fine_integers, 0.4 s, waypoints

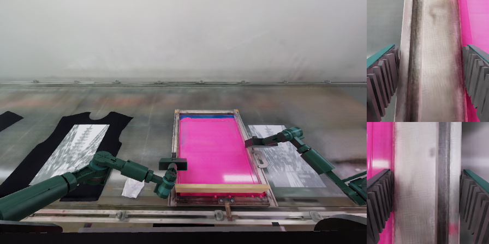R 515 -475 52, 37 4 -93, 0 -100 -4, 46. L 421 57 57, 62 2 -79, 0 -100 -3, 45. Base. Camera 60 -3 833, 66 0 -75, 0 -100 0
51492,-47495,5168,-30447,186,-5914,4558,42060,5667,5663,-29458,167,-10202,4489,0,0,0

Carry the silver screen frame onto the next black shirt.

51818,-44099,10769,-30516,1459,-6206,0,46837,9658,11196,-29589,1370,-10465,0,-2,0,-3
